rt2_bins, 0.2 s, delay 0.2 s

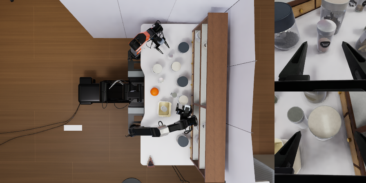R 391 -93 154, 13 70 -71, 99 -17 1, 92. L 243 343 95, 70 -66 -28, -68 -73 3, 65. Camera 10 55 2001, 1 -3 -100, 100 2 1

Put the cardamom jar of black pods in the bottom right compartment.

0 129 138 114 129 129 130 1 140 116 119 129 128 128 75
